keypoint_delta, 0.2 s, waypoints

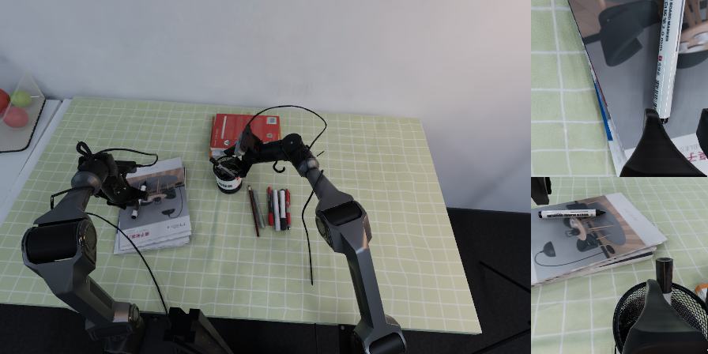R -105 767 575, -87 46 18, 18 -4 98, 35. L -384 830 446, 1 100 5, 100 -1 -7, 30. Camera 910, 1 83 55, 100 -2 0

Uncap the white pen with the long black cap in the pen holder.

R502504502499499494499498503 L499494500505500498496500498
